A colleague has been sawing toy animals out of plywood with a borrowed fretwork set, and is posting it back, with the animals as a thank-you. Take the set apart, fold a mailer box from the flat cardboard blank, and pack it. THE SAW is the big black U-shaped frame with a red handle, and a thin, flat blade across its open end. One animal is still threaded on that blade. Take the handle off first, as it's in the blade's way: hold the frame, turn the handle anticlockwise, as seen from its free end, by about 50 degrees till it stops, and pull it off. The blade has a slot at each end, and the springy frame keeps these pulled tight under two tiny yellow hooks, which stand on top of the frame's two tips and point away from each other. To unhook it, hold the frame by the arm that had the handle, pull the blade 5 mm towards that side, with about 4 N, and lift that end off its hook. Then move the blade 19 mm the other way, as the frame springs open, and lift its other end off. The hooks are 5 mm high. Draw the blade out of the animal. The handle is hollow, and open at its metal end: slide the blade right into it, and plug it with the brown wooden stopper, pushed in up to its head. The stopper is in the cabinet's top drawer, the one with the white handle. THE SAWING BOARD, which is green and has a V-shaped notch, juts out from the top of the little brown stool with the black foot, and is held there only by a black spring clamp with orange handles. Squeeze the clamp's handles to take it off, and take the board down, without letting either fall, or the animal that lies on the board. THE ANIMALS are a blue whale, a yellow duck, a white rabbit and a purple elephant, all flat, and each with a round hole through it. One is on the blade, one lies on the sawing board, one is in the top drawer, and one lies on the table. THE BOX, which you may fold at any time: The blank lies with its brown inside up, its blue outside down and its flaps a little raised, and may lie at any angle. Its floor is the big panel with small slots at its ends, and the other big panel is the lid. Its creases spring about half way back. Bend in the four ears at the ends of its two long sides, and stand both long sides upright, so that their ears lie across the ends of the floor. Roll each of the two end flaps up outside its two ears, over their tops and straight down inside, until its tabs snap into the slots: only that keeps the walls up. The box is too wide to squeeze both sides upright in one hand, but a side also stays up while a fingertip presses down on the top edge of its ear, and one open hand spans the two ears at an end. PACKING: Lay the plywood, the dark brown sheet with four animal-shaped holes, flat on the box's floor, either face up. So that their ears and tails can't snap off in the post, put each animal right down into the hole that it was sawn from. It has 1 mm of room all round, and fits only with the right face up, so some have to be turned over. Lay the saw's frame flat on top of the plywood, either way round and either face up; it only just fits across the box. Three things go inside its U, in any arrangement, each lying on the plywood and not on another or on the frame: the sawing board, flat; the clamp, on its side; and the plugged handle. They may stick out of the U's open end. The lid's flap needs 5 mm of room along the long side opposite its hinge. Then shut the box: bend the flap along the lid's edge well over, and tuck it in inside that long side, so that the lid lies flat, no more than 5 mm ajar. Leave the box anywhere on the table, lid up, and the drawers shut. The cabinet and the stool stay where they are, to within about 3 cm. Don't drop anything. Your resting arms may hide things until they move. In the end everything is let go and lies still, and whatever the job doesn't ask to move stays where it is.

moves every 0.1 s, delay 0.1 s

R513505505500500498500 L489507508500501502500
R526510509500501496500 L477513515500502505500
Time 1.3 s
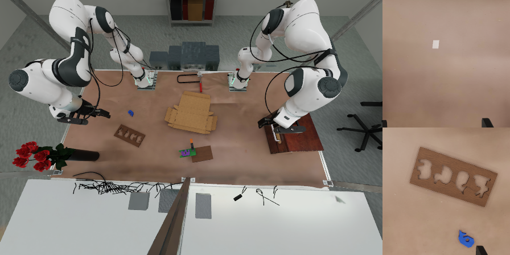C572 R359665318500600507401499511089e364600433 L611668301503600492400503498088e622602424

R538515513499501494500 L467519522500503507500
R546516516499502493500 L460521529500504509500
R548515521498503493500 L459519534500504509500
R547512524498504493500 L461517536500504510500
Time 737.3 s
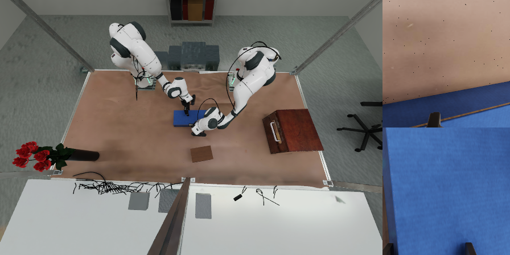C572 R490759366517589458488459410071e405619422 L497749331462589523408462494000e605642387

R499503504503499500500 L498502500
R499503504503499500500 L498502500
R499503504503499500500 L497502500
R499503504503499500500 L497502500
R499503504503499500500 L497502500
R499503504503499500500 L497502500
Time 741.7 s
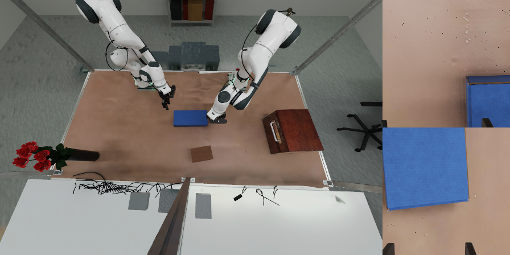C572 R446723365508593465492466406071e373595455 L546727338503600501400503502087e614606419

R490492515 L527494515499501503500
R490492514 L525495514
R491490511 L522495512
R493489507 L520495512
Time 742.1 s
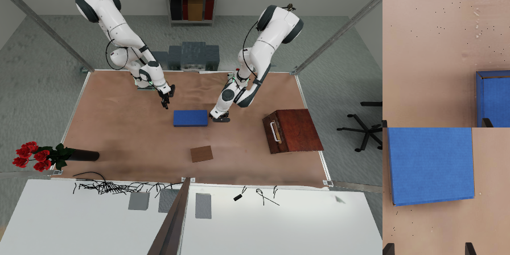C572 R445724368508594467494467406071e372595457 L551726340503600500400503503087e615604423

R496488503 L519495511500500503500
R499491500 L519495511500500503500
R501495499 L518495510499500503500
R502500498 L515496509499501503500
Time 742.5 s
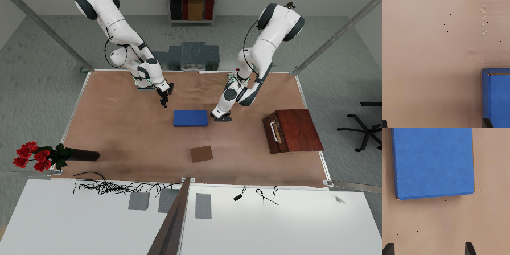C572 R443720370508593465494466406071e370595461 L554726341502600501400502502087e615603425

R503503498 L513496509499501503500
R503504498 L510496509499501503500
R503504498 L509496508499500503500
R503504498 L509496507499500503500
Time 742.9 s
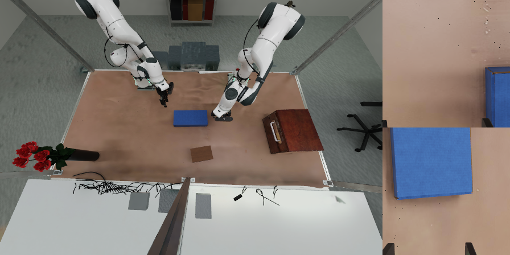C572 R443720370508593465494465406071e370594462 L556726342503600500400503503087e616602426

R503504498 L509496507499500503500
R503504498 L510497507
R503504498 L508497506
R503503498 L505498505
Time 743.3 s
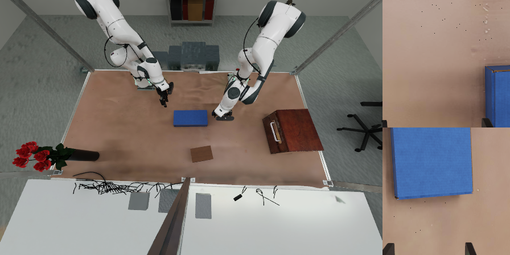C572 R443720370508593465494465406071e370594461 L558725343500600500400500503087e616601429

R503502497 L501499503
R503500497 L498501500
R503499497 L497502499
R502499498 L496502498
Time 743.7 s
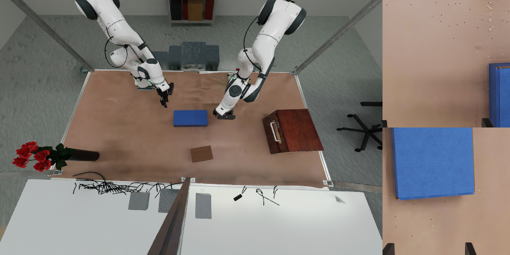C572 R443721369508594466494466406071e370595460 L559724344500600499400500503087e616600432

L496502498
L496502498
L496502498
L497502498
L497502498
L497502498
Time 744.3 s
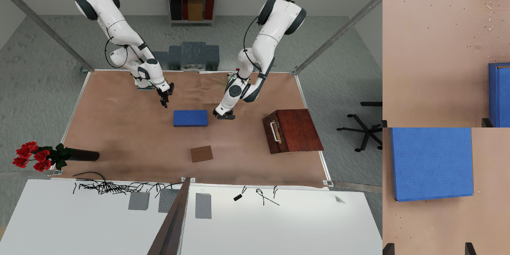C572 R444721369508594466494466406071e371595460 L559724344500600499400500503087e616600431

L497501498
L497500498
L498499498
hold
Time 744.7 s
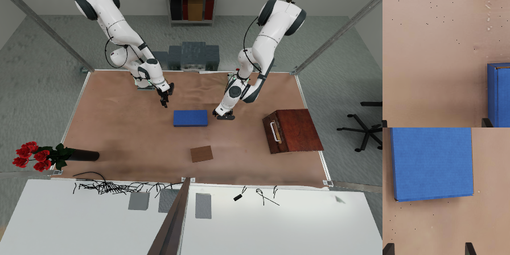C572 R444721369508594466494466406071e371595460 L558725344499600500400500503087e616600430

hold
hold
hold
L502500501
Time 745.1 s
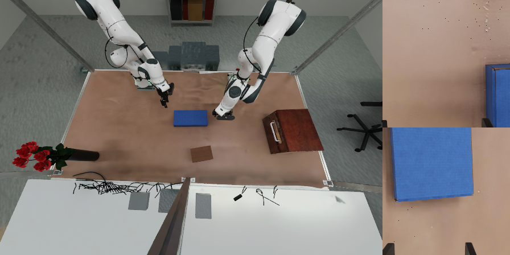C572 R444721369508594466494466406071e371595460 L557725343499600499400499503087e616601430

L502500501
L502500501
L502500501
L502500501
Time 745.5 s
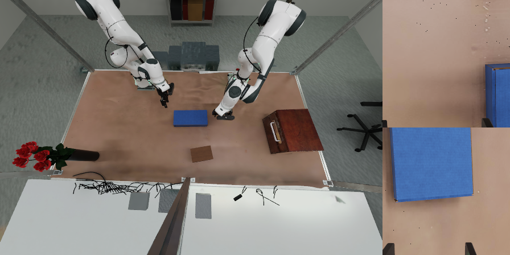C572 R444721369508594466494466406071e371595460 L557725343499600500400499503087e616601430

hold
hold
hold
hold
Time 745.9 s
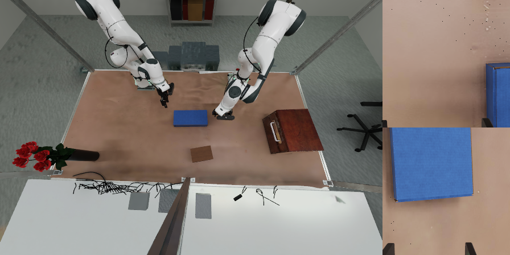C572 R444721369508594466494466406071e371595460 L558725344500600500400500503087e616601430

hold
hold
hold
hold
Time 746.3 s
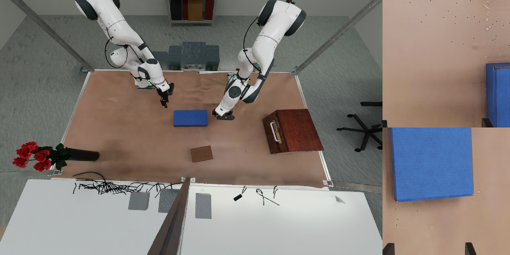C572 R444721369508594466494466406071e371595460 L558725344500600500400500503087e616601430

done
